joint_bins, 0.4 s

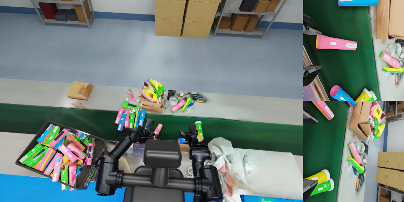R joints 12 -9 1 -123 -4 55 5, 464 -224 171, 81 12 -58, 16 -99 2, 107. L joints -14 21 -32 -102 66 62 35, 426 36 114, 45 -35 -82, -34 -92 21, 66. Camera -122 34 1388, 57 3 -82, 8 -100 2

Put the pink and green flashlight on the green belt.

128 128 128 128 128 128 128 255 203 132 188 85 91 126 86 157
